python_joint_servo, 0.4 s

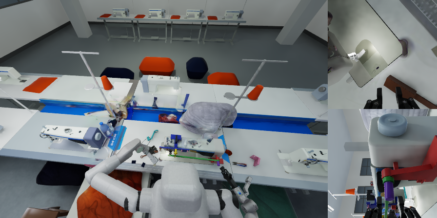R joints -68 19 38 -109 105 46 46, 205 -376 177, 92 40 1, 1 0 -100, 26. L joints -70 67 90 -109 6 -8 -48, 387 159 78, 18 -47 -87, -62 63 -47, 23. Camera -42 72 1210, 64 0 -77, -1 -100 -1
right.servo_j([-1.183, 0.338, 0.668, -1.908, 1.838, 0.805, 0.809])
right.gripper.move(0.026)
left.servo_j([-1.215, 1.166, 1.570, -1.901, 0.099, -0.137, -0.846])
left.gripper.move(0.023)

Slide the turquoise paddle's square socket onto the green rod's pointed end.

left.servo_j([-1.327, 1.172, 1.597, -1.871, 0.226, -0.106, -0.922])
